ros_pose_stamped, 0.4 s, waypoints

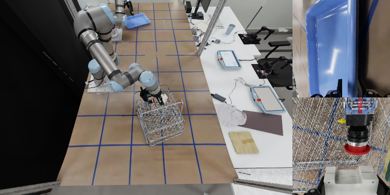R 533 -678 196, 32 10 -94, -29 96 0, 74. L 246 765 38, 32 -76 -57, -22 52 -82, 27. Camera 431 -1117 1005, 0 49 -87, 100 -1 -1
right_pose: {position: {x: 0.5333, y: -0.6776, z: 0.1963}, orientation: {x: -0.144, y: 0.975, z: 0.026, w: 0.169}}
right_gripper: {position: 0.0743}
left_pose: {position: {x: 0.2456, y: 0.7646, z: 0.0377}, orientation: {x: -0.177, y: 0.868, z: -0.456, w: 0.092}}
left_gripper: {position: 0.0270}

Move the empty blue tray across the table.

right_pose: {position: {x: 0.5333, y: -0.6771, z: 0.1727}, orientation: {x: -0.143, y: 0.975, z: 0.027, w: 0.169}}
right_gripper: {position: 0.0341}
left_pose: {position: {x: 0.2531, y: 0.7494, z: 0.0270}, orientation: {x: -0.179, y: 0.868, z: -0.455, w: 0.092}}
left_gripper: {position: 0.0272}
